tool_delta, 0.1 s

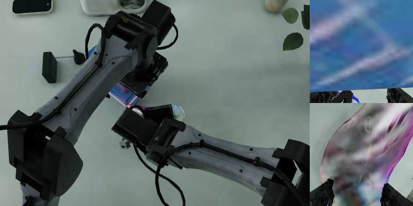R 22 744 244, 9 79 61, -20 -59 78, 49. L -21 682 315, 8 99 9, 60 -11 79, 58. Camera 810, 0 93 36, 100 0 0

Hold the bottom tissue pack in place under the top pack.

R486493489502500498489 L494500499500499500499
